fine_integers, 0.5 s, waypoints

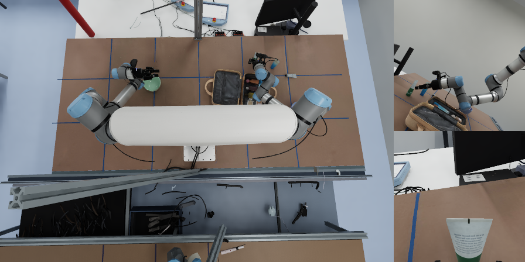R 708 -500 90, 74 -17 -64, -23 -97 -1, 64. L 499 298 296, -1 -100 0, -87 1 50, 57. Camera -175 29 1620, 18 0 -98, -3 -100 0
70752,-50019,9025,27494,-3275,12788,6413,49895,29835,29646,14056,-8228,8097,5664

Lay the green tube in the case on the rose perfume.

74563,-51015,5886,27482,-3295,12794,6473,49898,29830,29650,14075,-8231,8088,5659
